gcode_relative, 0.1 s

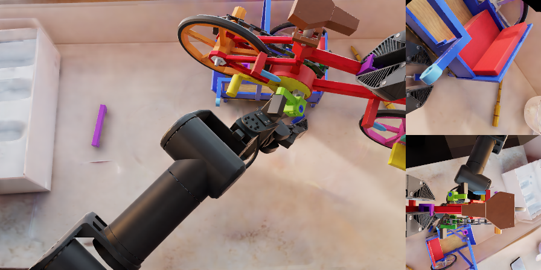R 386 -159 472, 17 47 -86, 94 -35 0, 18. L 502 -142 21, 45 -55 -71, -77 -63 0, 31. Camera 159 0 909, 32 6 -94, 2 -100 -6

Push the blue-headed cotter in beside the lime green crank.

T1 G91 G1 X0.0 Y0.0 Z0.0 A0.0 B0.0 C0.0 S0.0
T2 G91 G1 X1.5 Y0.6 Z-0.5 A0.2 B-0.2 C0.0 S26.9
